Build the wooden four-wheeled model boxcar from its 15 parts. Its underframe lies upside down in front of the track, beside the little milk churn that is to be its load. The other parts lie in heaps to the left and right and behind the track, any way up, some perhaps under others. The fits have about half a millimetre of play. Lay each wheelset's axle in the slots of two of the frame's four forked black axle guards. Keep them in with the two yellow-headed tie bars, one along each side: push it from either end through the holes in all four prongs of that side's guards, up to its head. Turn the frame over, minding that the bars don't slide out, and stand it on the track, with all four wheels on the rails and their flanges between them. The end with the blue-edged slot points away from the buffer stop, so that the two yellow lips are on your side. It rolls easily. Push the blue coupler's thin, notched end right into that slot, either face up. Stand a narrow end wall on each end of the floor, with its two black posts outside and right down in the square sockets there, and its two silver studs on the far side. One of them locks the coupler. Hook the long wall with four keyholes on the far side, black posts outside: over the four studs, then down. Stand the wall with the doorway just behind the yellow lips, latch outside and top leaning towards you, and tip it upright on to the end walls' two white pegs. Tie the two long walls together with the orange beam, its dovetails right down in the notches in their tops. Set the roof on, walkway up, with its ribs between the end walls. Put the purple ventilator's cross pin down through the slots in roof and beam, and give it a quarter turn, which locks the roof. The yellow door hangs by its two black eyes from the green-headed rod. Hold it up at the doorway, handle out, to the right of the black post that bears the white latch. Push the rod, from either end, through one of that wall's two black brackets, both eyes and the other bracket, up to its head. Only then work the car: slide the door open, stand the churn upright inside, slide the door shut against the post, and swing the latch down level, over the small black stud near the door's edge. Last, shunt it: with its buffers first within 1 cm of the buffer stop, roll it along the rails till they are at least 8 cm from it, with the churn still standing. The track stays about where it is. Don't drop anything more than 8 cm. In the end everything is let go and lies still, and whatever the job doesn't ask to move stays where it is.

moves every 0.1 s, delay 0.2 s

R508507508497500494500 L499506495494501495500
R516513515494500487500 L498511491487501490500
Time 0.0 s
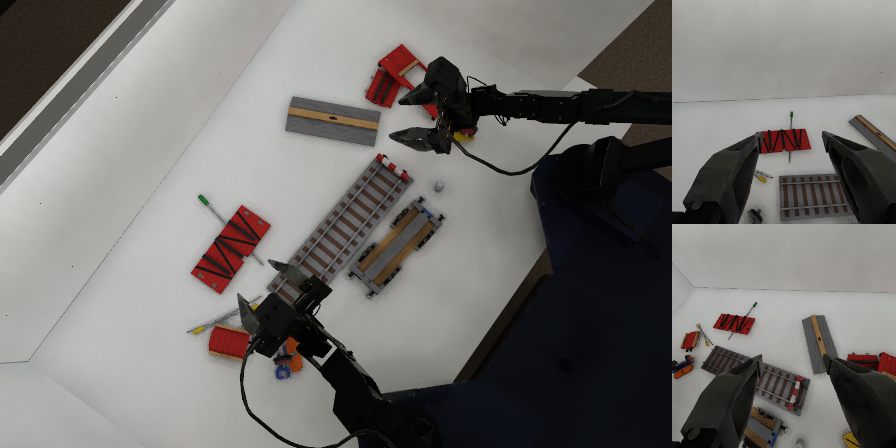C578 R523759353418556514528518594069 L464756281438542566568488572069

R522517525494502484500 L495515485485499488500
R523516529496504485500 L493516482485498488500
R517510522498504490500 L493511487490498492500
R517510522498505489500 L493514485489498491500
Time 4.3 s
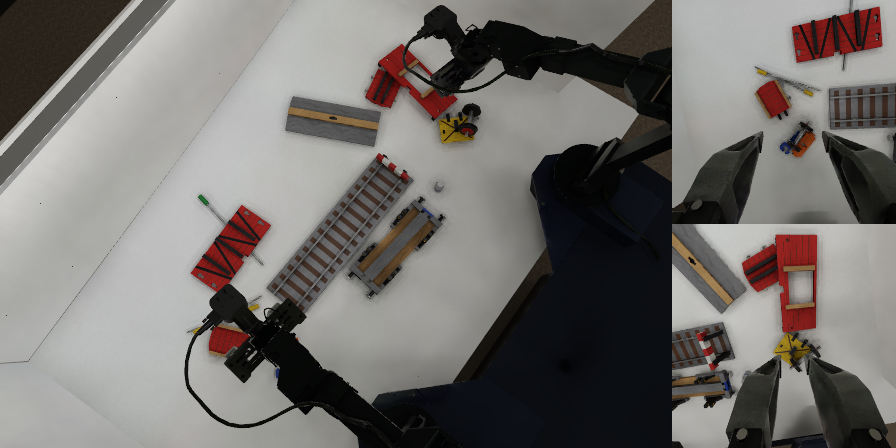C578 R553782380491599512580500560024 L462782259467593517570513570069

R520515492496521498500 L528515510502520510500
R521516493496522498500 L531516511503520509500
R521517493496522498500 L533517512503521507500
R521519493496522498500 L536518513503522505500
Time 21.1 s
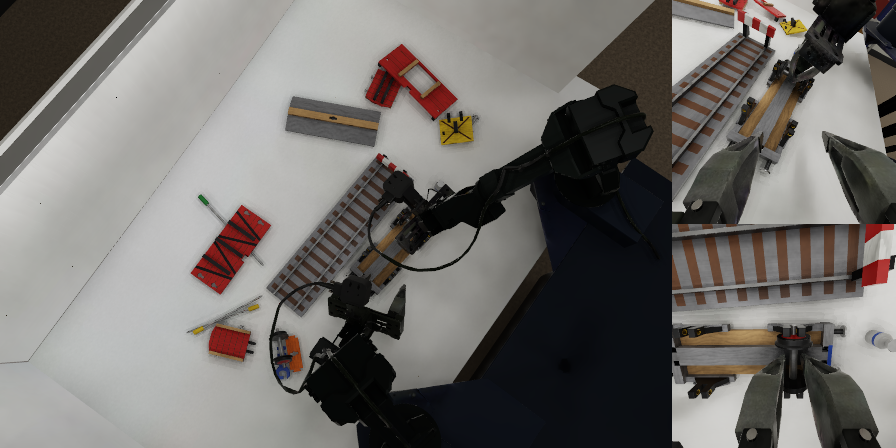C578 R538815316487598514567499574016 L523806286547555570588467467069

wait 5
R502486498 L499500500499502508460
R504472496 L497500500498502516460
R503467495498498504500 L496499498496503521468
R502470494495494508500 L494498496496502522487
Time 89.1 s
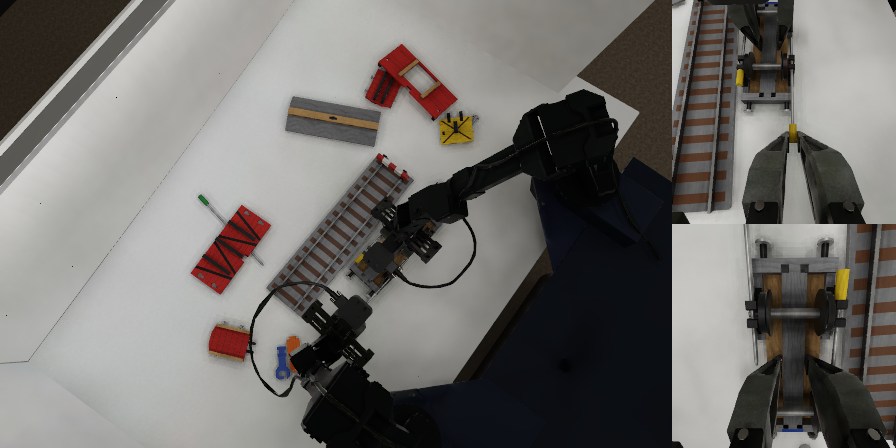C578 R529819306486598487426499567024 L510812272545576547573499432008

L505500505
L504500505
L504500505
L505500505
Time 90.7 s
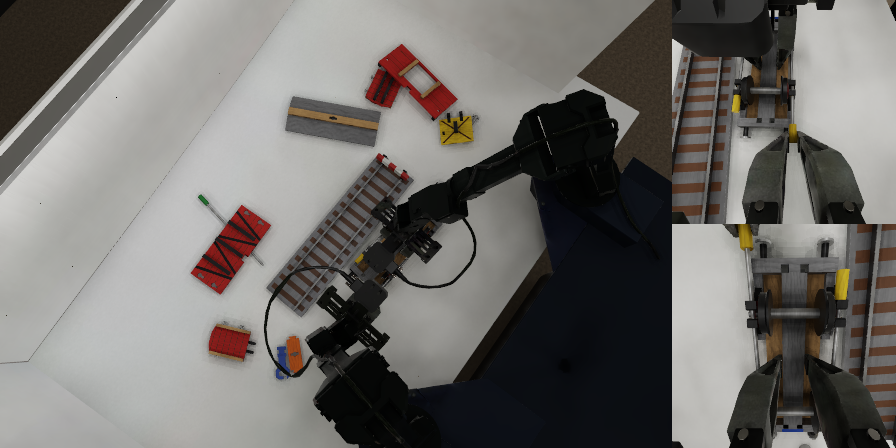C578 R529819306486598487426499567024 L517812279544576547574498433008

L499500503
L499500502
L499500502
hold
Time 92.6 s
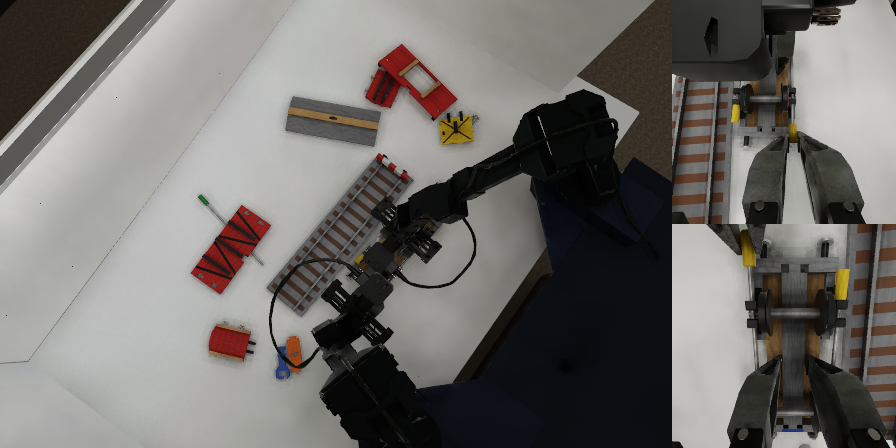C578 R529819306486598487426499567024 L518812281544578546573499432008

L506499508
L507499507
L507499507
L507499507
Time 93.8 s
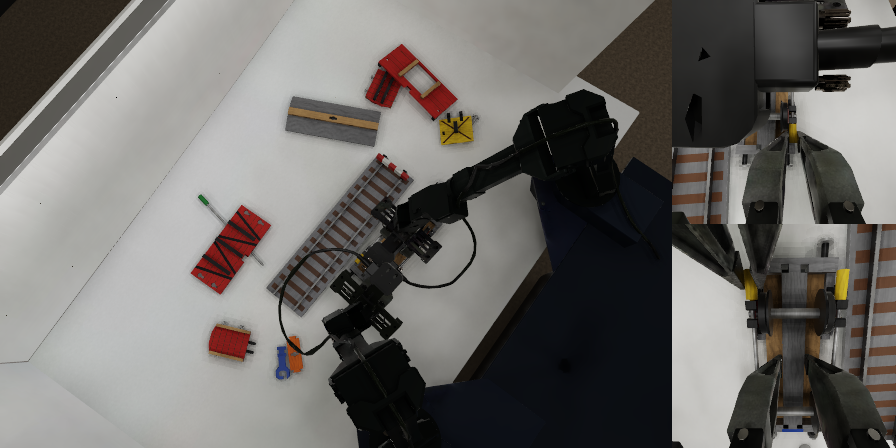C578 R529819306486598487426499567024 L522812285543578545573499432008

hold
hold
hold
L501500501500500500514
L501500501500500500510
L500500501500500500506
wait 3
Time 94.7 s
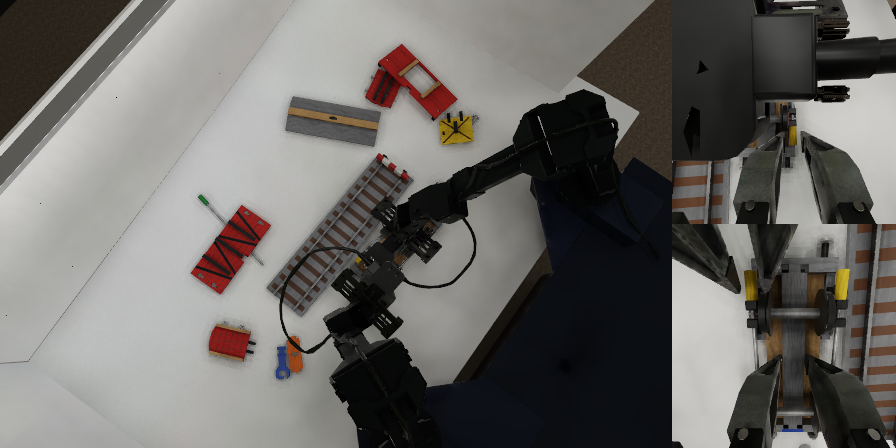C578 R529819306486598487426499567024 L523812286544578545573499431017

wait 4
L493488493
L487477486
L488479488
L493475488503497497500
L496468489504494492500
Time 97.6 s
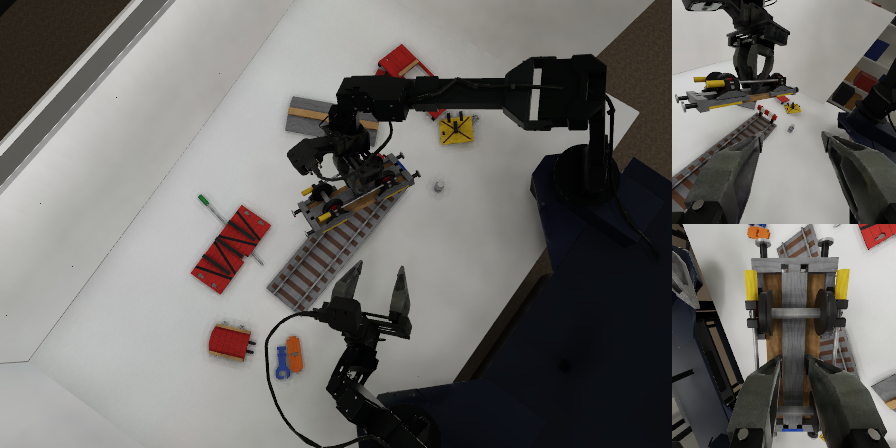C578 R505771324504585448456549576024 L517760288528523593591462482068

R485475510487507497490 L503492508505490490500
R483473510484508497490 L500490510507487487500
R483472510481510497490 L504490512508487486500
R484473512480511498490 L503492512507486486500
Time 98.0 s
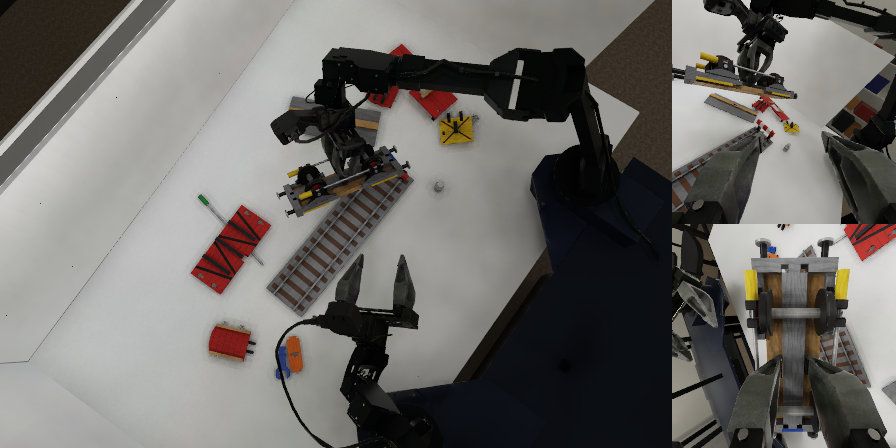C578 R498764327504575434468563570024 L518755292517511598586451491068

R486477510480511499490 L501496511506486486500
R489479507479510500490 L501500511506486486500
R492484503479510501490 L500502512506486485500
R495488501479511501490 L500503512506486485500
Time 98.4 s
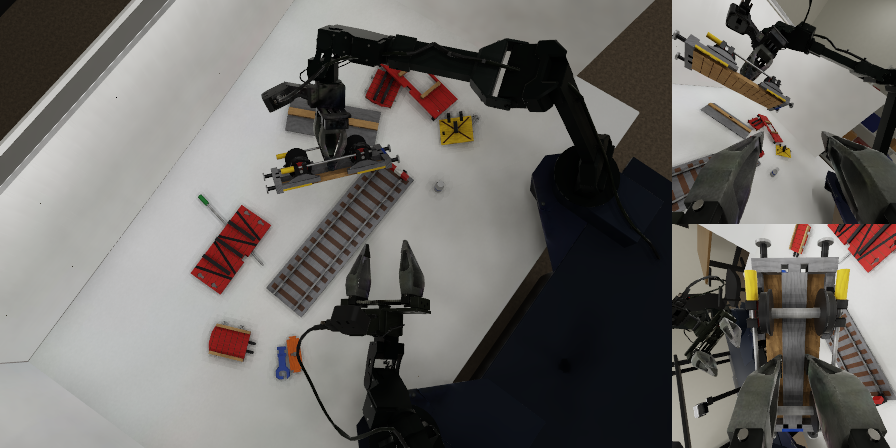C578 R493758332496558419481579558024 L518751296502499600578438498068

R500495498479511501490 L499505513506485486500
R503499496479511502490 L499506514507485486500
R508504493479511503490 L498507515508484487500
R511505491479511504490 L498509514508484487500
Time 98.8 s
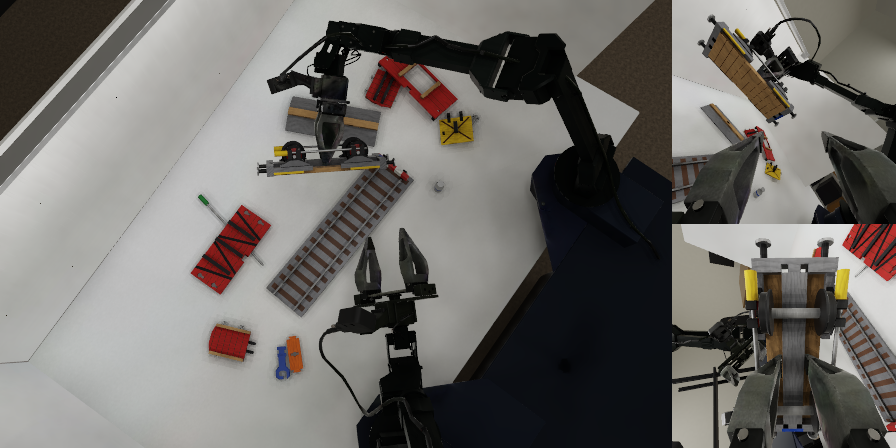C578 R492759332484537409489591539024 L518751300483491598564423504068

R516508488479512506490 L498511514508484486500
R519511485480512507490 L498513513509484486500
R521513483482511506490 L498515511508485488500
R523514483483510506490 L498516510507487490500
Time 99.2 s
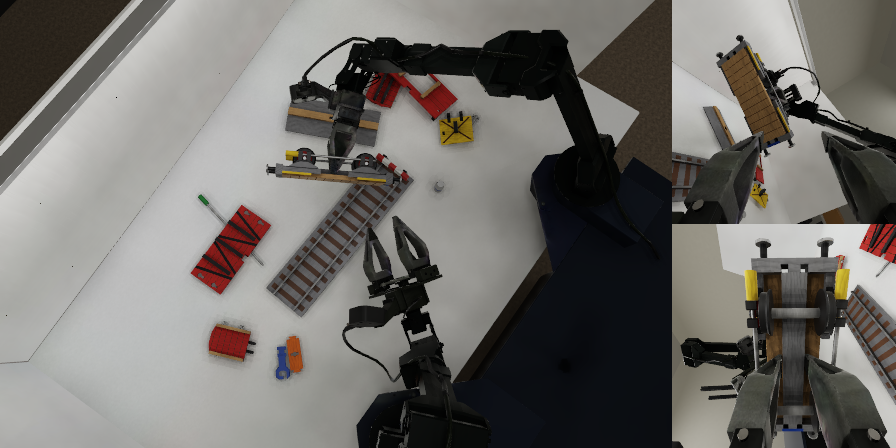C578 R498766328470514405491598517024 L517755305462486592548412506068

R520514485486508505490 L499513508505490492500
R513508490491505503490 L498517508506489490500
R506501493495502502490 L497522509507487488500
R503496495 L497525509507486488500
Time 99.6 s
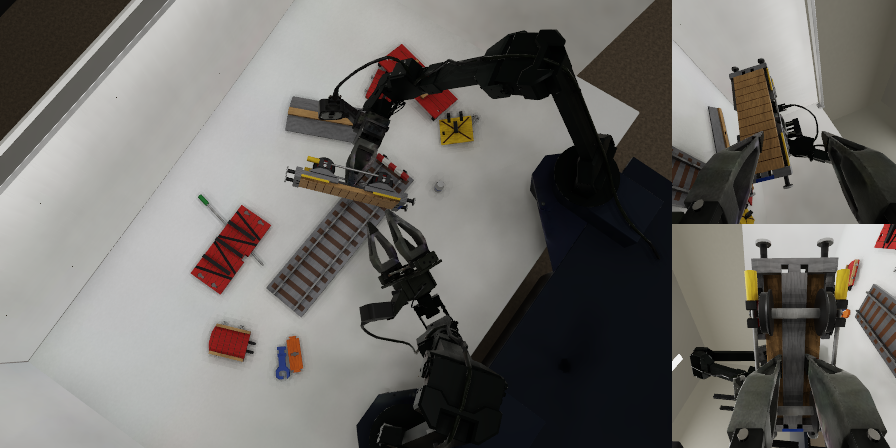C578 R504772324460498408487599504024 L515760309447484583534406504068

R503496496 L496524507506488490500
R503497496 L497521505505490492500
R503497496 L499513503502494496500
R503497496 L498507504501497498500
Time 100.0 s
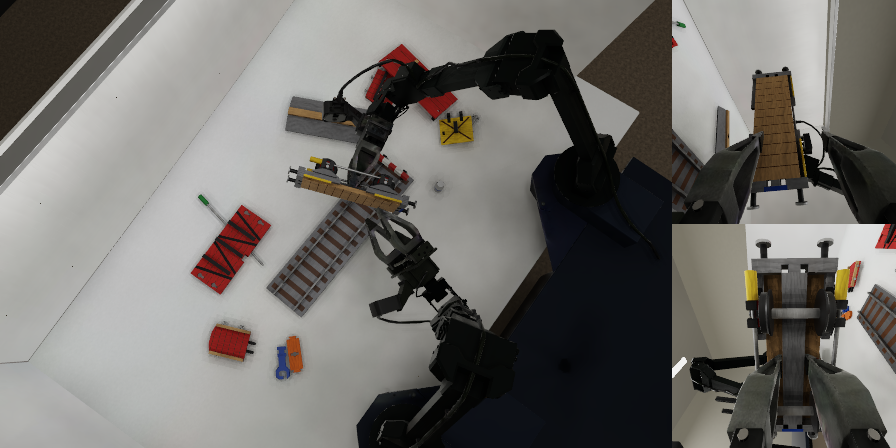C578 R504772324459496409487599502024 L513768311432486572520402500068

R501498498 L496503506500499499500
R500498500 L495503506500499499500
L493503506500498499500
L493503506
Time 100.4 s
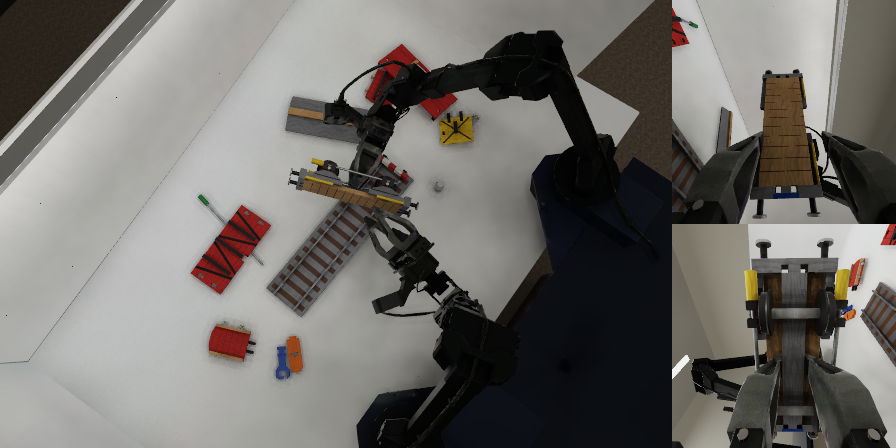C578 R505771323460495409486599501024 L512770313430487570517402499068

L494503506500499499500
L494503506
L496502504500499499500
L498501502
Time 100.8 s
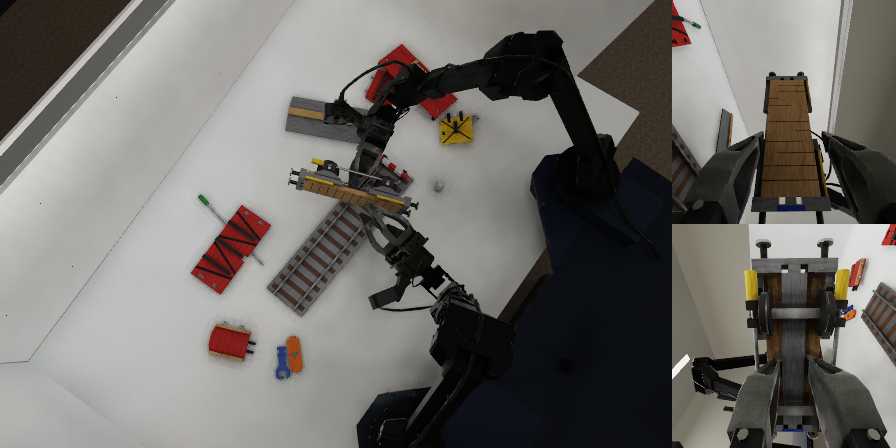C578 R505771323460495409486599501024 L510771315429487569516401498068

hold
hold
hold
hold
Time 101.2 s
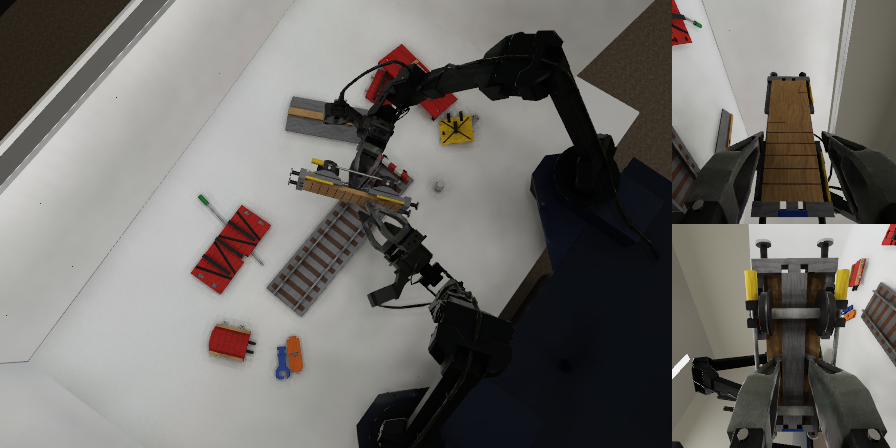C578 R505771323460495409486599501024 L509771316428488568514401498068

L495500505498500501500
L491501510
L491500509
L492500508
L494499508
L494499508
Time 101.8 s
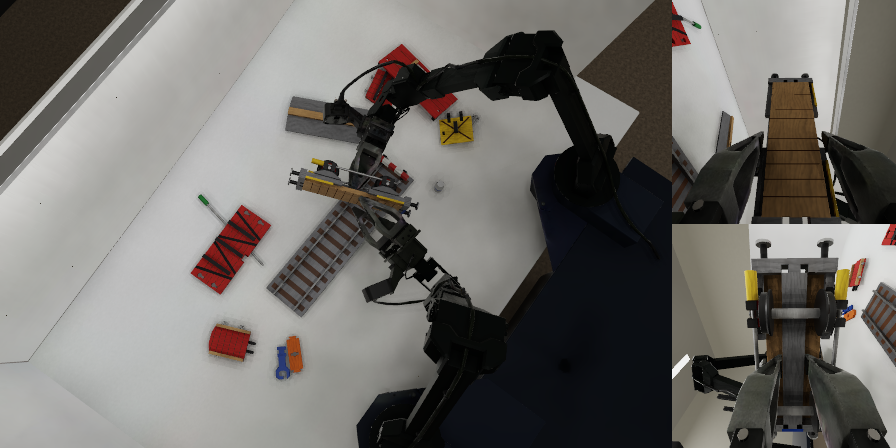C578 R505771323460495409486599501024 L507771318428488568515401499068

L495499505
L496499505
L496499505
L495498506
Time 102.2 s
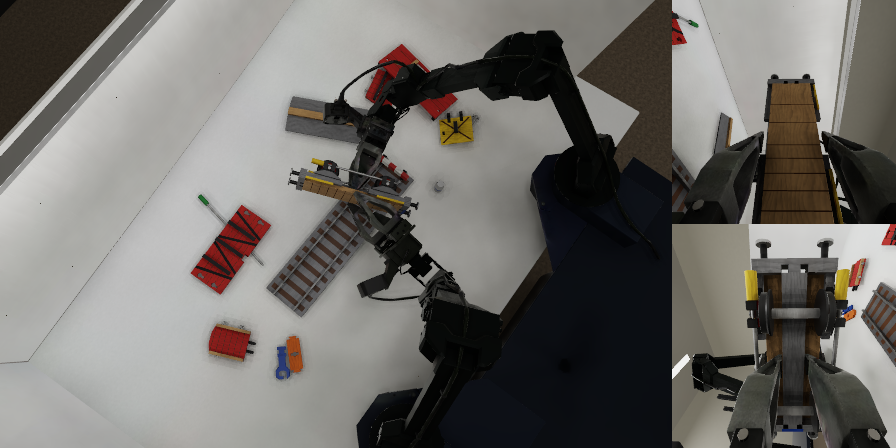C578 R505771323460495409486599501024 L505771320428489568515401499068

L495498506
L497499504
L500499503
hold
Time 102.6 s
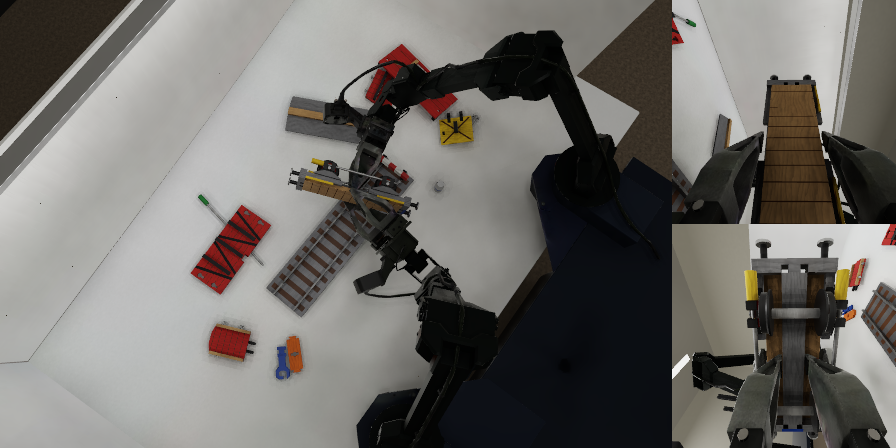C578 R505771323460495409486599501024 L503771321428489568515401499068

hold
hold
L500500501499500501460
L500499500500499500460
L500500500499499500460
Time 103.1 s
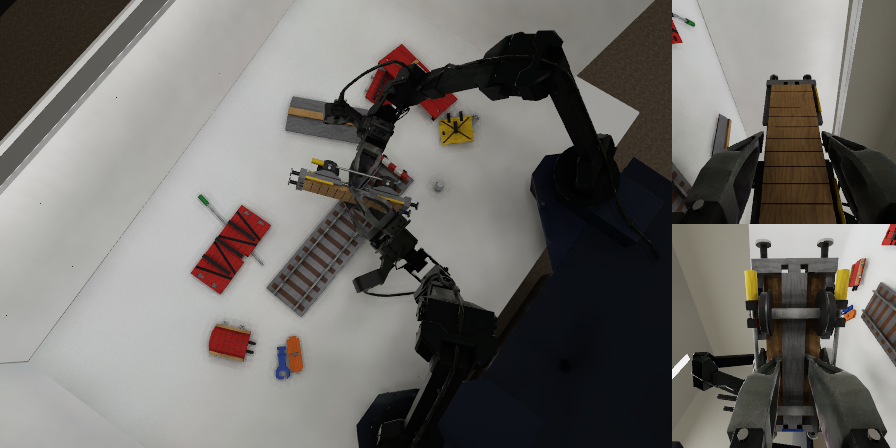C578 R505771323460495409486599501024 L503771322428488568515401499065

L500500500499500500460
L501500500500500500460
hold
hold
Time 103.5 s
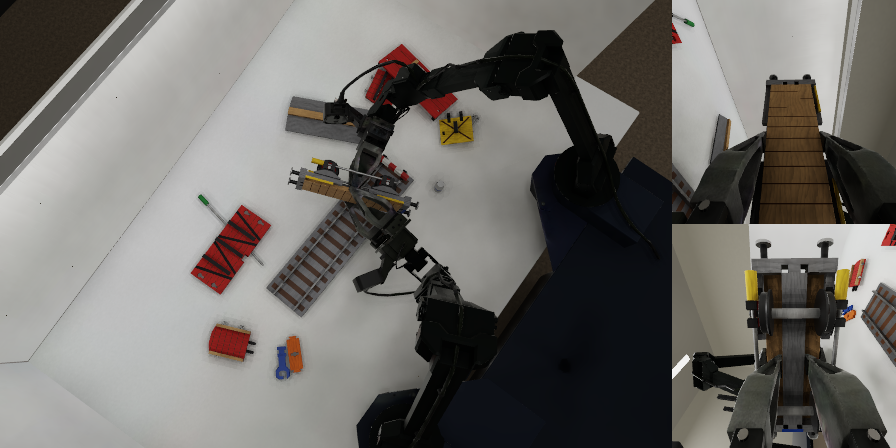C578 R505771323459495409486599501024 L503771322428488568515401499062

hold
hold
R500500500501500500514
R500500499501500500509
R500500500500500500507
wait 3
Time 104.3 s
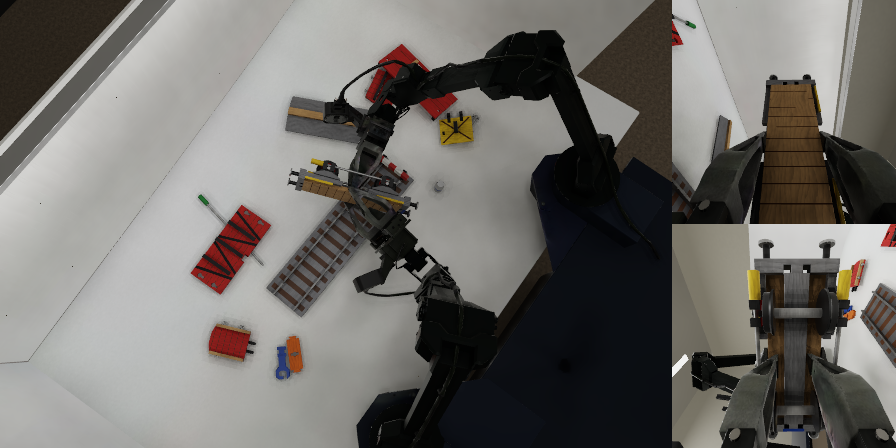C578 R505771323459496409486599502031 L503771322427489568515401500062

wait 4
R506502512
R511503525
R515504537
R516505544
R513506537
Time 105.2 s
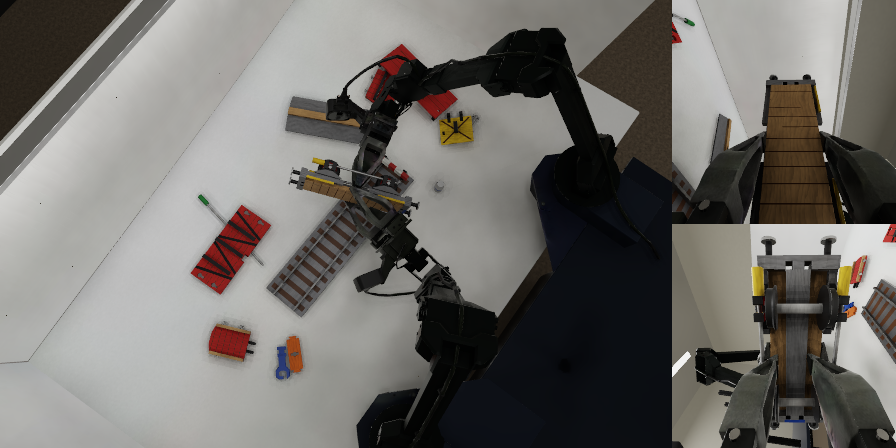C578 R507771326461495408485599501032 L503771322428489568515401500062

R513507535
R514508536
R514508538
R505506519
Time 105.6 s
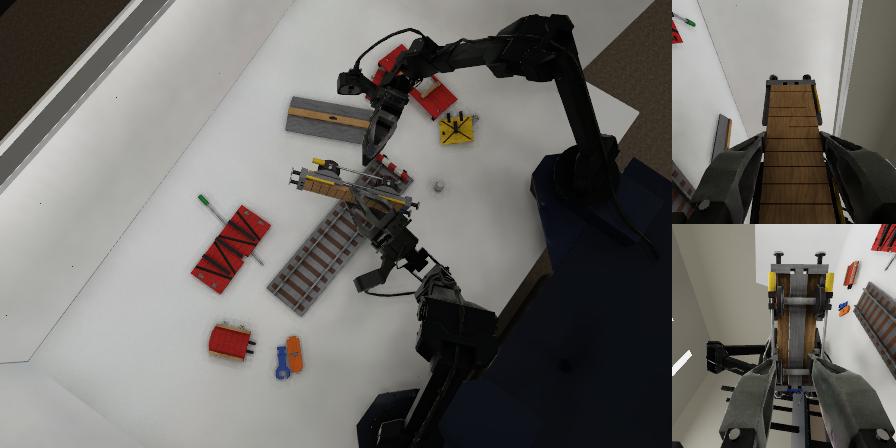C578 R513771340461494408484599501032 L503771322428489568515401500062

R496505496
R491504481
R490504478
R492503481
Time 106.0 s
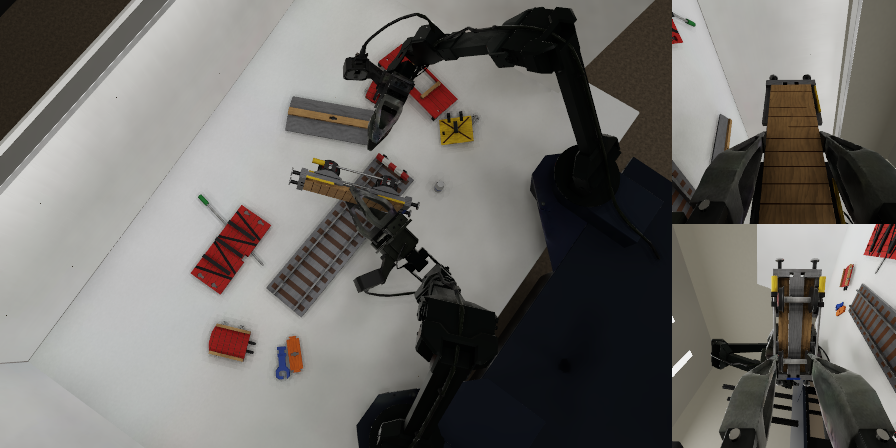C578 R513771343460494409484599501032 L503771322428489568515401500062

R494502485
R495501488
R496501491
R496501492
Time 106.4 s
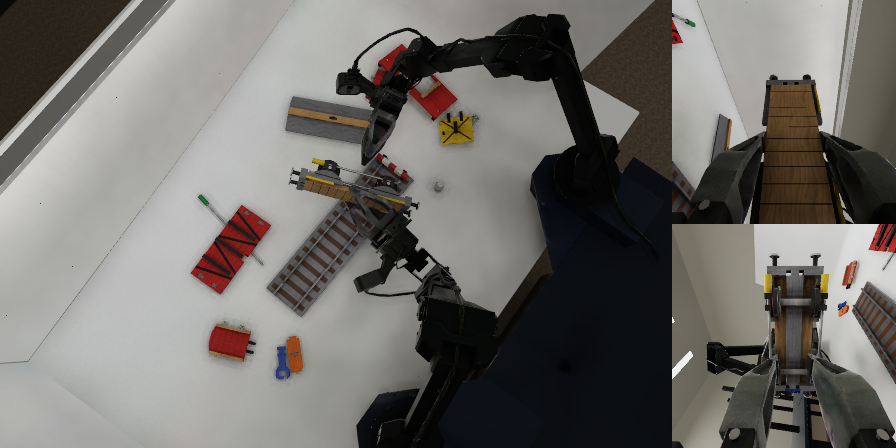C578 R511771338460494408485599500032 L503771322428489568515401500062

R497501492
R497501492
R497501492
R498501495
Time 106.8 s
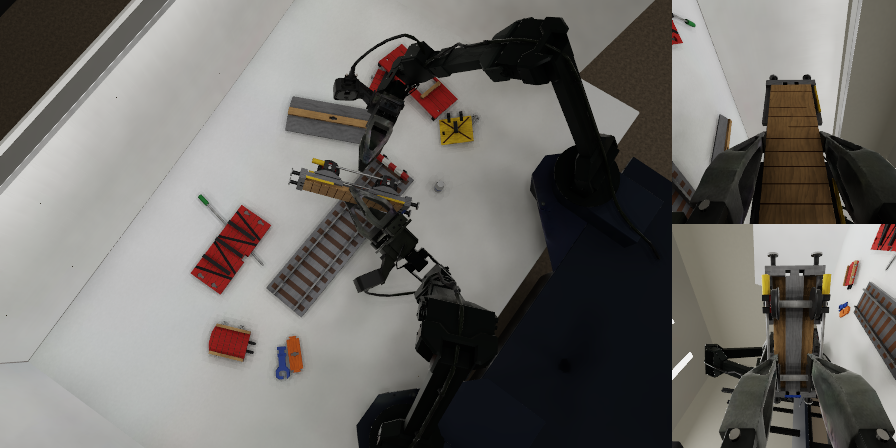C578 R509771335460494408485599500032 L503771322428489568515401500062

R499501497
hold
hold
hold
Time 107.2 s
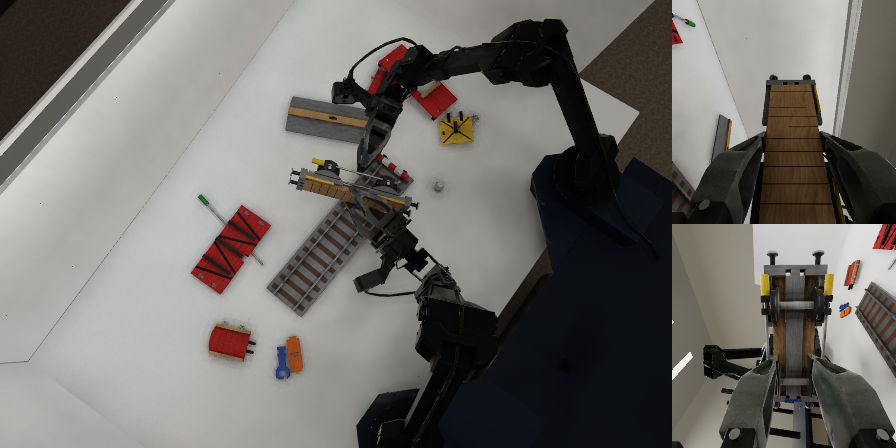C578 R509771334460494408485599500032 L503771322428489568515401500062

hold
hold
hold
R500485500504503501500
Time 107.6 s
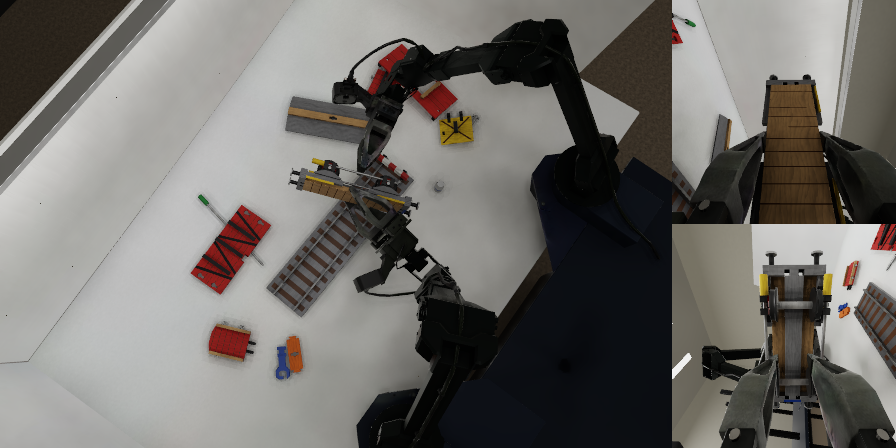C578 R509772334460495409486599501032 L503771322428489568515401500062

R501471500508506501500
R501461499510507501500
R501472500507506500500
R502472499508507500500
R503469498510508500500
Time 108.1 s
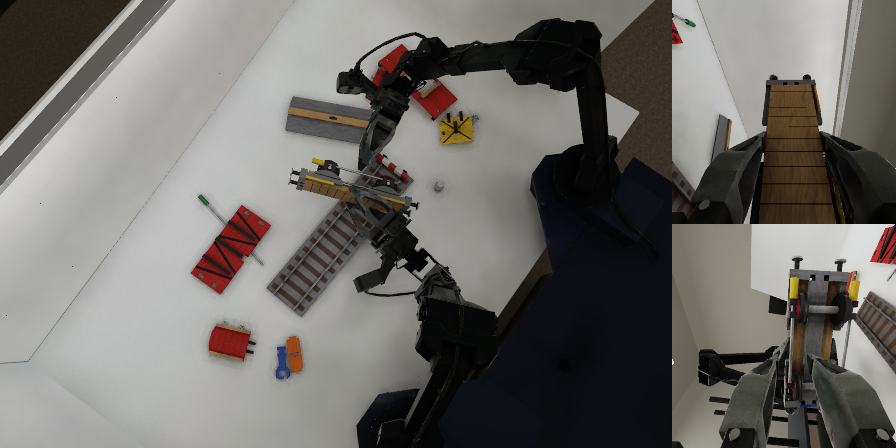C578 R509761333454503411483598512032 L503771322428489568515401500062

R503466497511509500500
R505467495514511500500 L503501499495506501490
R507468492516512500500 L505502497490512502490
R509472489518513501500 L505502496487516504490
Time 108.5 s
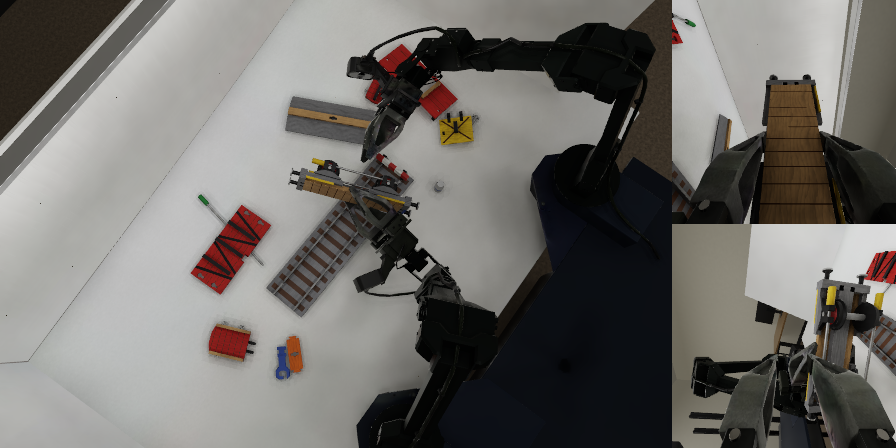C578 R510749332444515418484595528032 L503771322429489570515401501062

R511478488518514501500 L505502497486517505490
R512488488518514501500 L505504498486518506490
R512495487517514500500 L505504499486518506490
R513505487517515500538 L504506499487518507490
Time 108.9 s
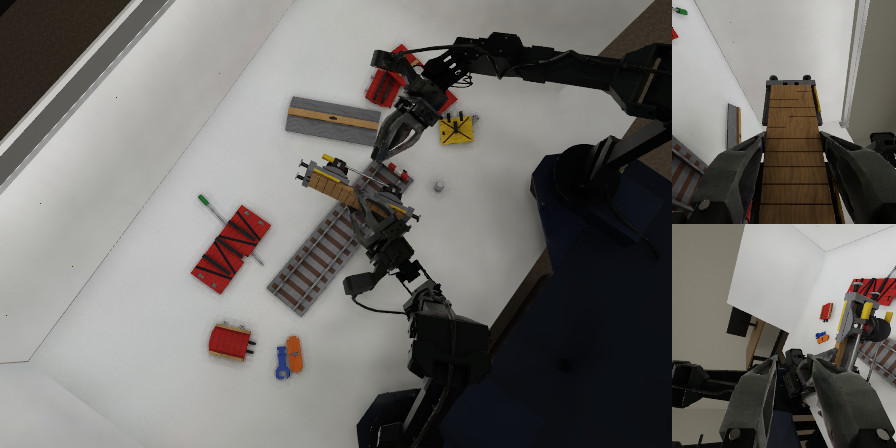C578 R515738327431530434487585551032 L505772321445499583521403512062

R513512486517515500538 L504506499487518508490
R513521486518515500524 L504508499487518509490
R513526487518515499506 L503507499488518509490
R513533487517515499500 L503508500489518510490
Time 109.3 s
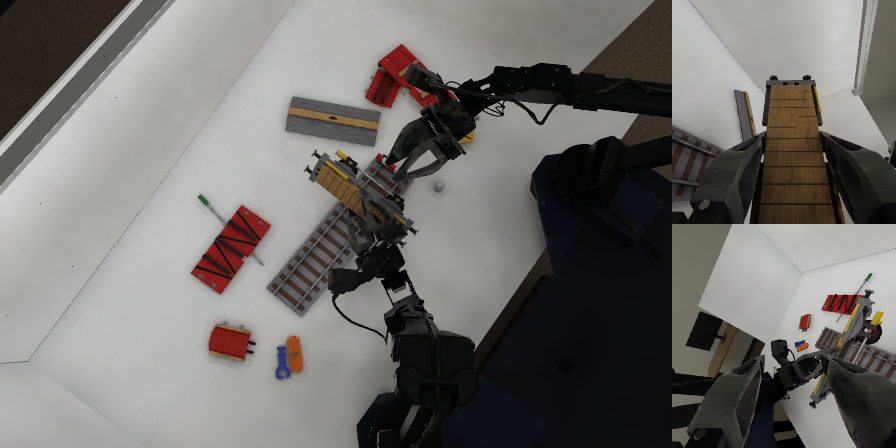C578 R520739322422539451493572569066 L507774320461507592531407521062

R513537488517515500500 L503509501489519511490
R512543489517514499500 L503509501489519512490
R511545490516514499500 L502509501490518513490
R505533495511510498500 L501506501494512509490
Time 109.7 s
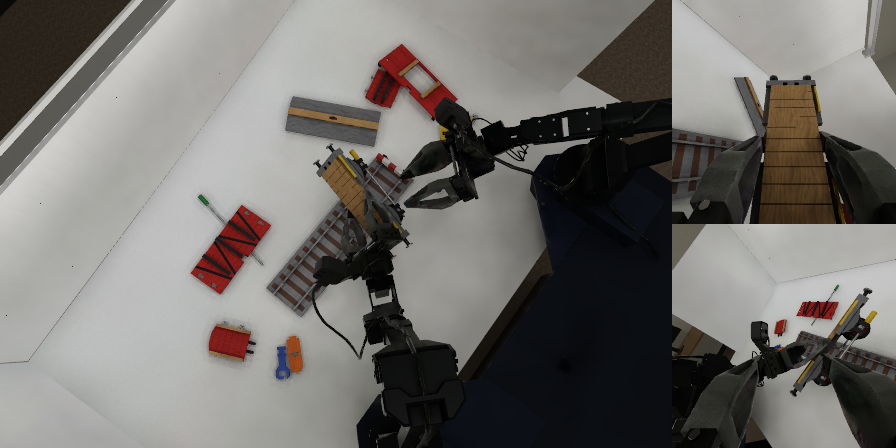C578 R526748316414544474504556583069 L508777320481517597546414524062

R504533496511508499500 L501504504496512508490
R504540497512510498500 L501504505496514510490
R504536494511507499500 L499503505496511509490
R505538494512507499500 L497504505496510509490
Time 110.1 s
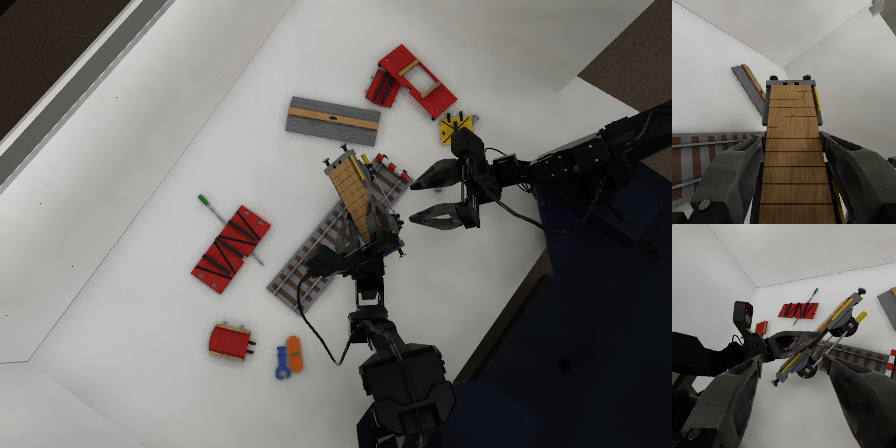C578 R530758313411546491514544589069 L509780320496524597558422522062

R505542497513509499500 L499504505497511510490
R505543494514509499500 L498504505497512510490
R505544494514508500500 L497506504497511509490
R505545496513509501500 L496507505497511509490
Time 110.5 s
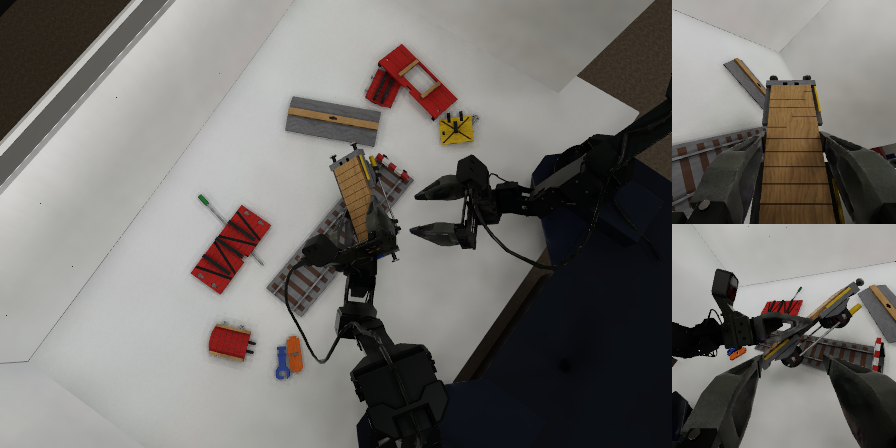C578 R532769311411545506522532592069 L509781320506529595569429517062

R505547497514509501500 L497507505497511510490
R503534498510506500500 L497506504498508507490
R501531497509505501500 L496505504499508507490
R500536498509507501500 L496506505499509508490
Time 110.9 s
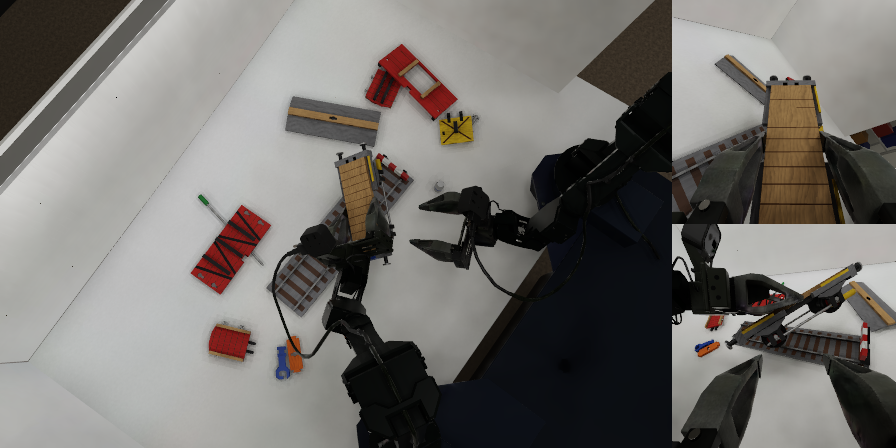C578 R535784310412543521531519593069 L509783320516534593577437510062

R501543496511507502500 L495507505499510510490
R501531497508505502500 L496505505499507507490
R500532498508505502500 L496505505500507507490
R500537500509506501500 L496505505500509509490
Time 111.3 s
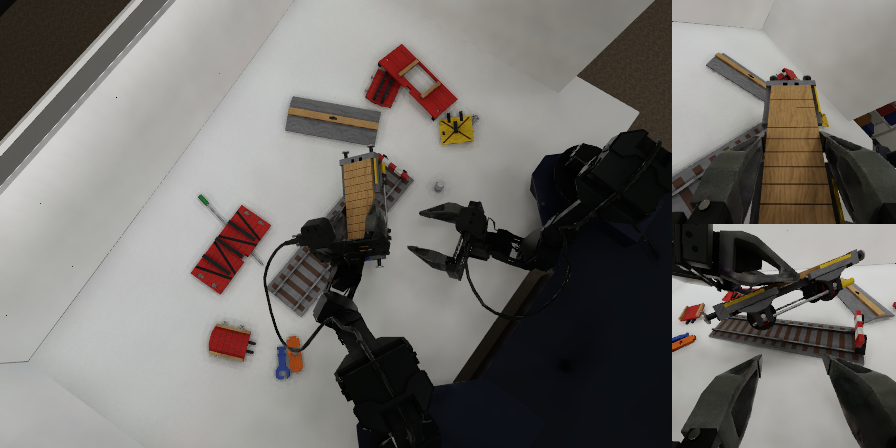C578 R536796309414539533538508592069 L509786321524537590583445501062

R500543500510507502500 L495506505500510510490
R500532500507505502500 L495505504500507507490
R500518501504503501500 L495507504500510509490
R500508501 L495509505501513512490
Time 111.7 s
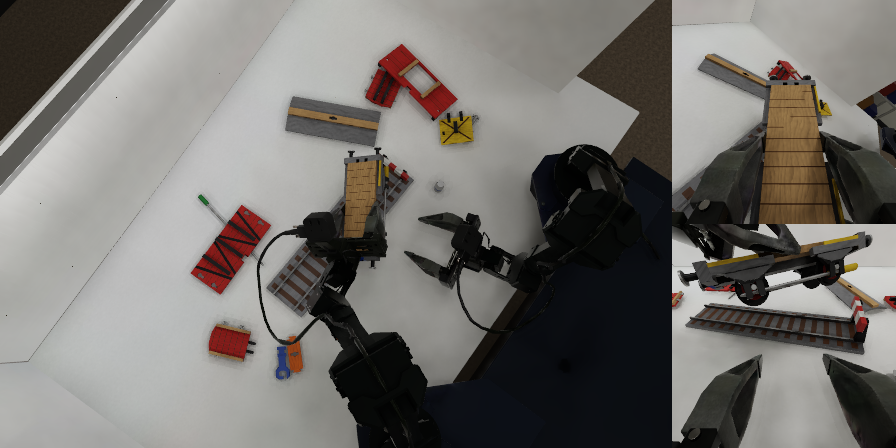C578 R536806309416535541544500590069 L509787321530540587587451492062

R500505502 L494510506502516515490
R500504501 L495509506503517515490
R500504501 L495509505504517515490
R500504501 L495509505504517514490
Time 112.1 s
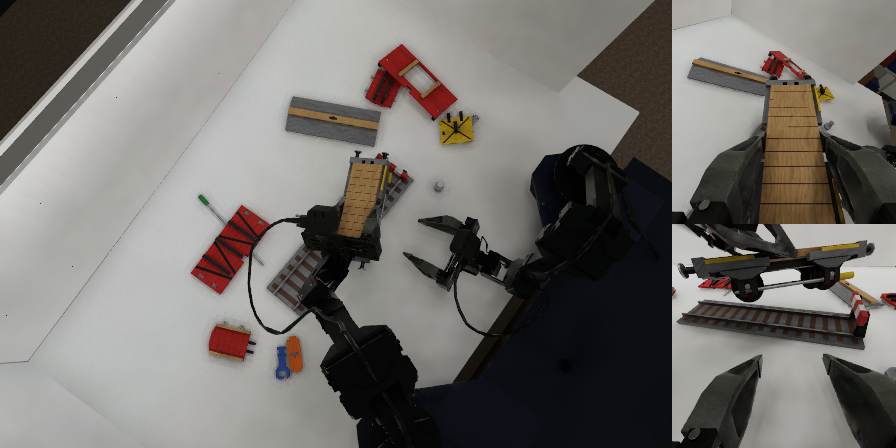C578 R536809309417534544546499589069 L509791321540545580590466474062

R500503500 L495509505505517514490
L496508505506517514490
L496508505507517513490
L496508504508517513490
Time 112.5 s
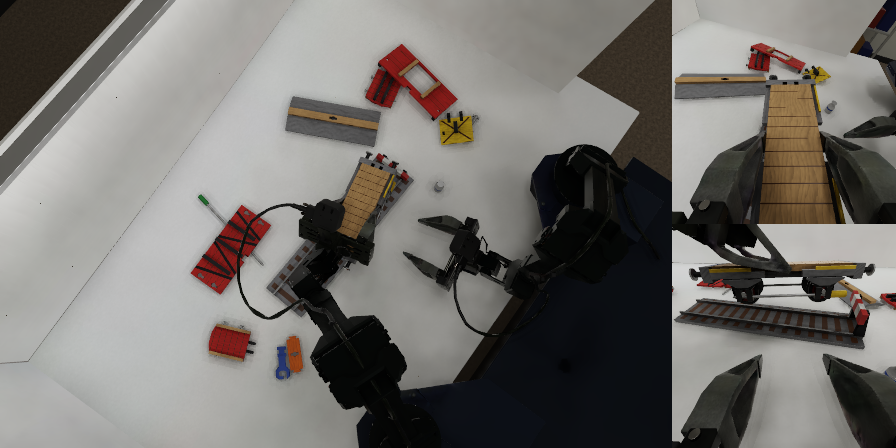C578 R536810309416533544546498589069 L509794322548548573587481455062

L496509504506511509490
L495509504503506505490
L495509504502502502490
L496508505
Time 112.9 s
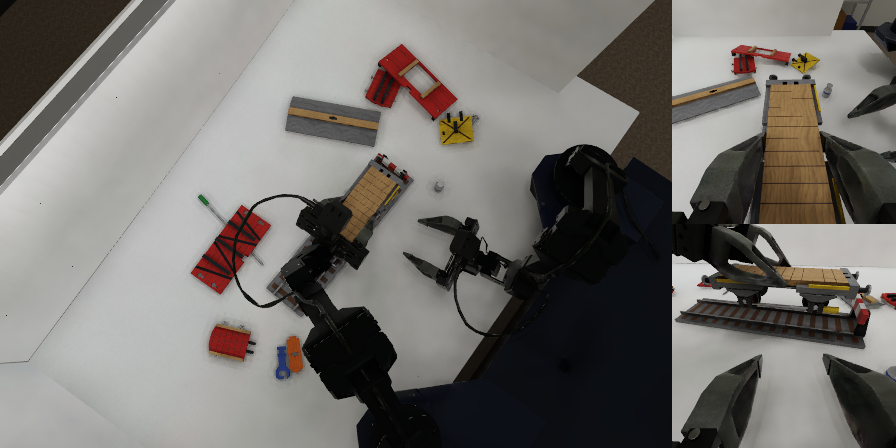C578 R536810309416533544546498589069 L509798321555550567579495439062

L496507505502501501490
L495506506
L495506505502500502490
L495504505
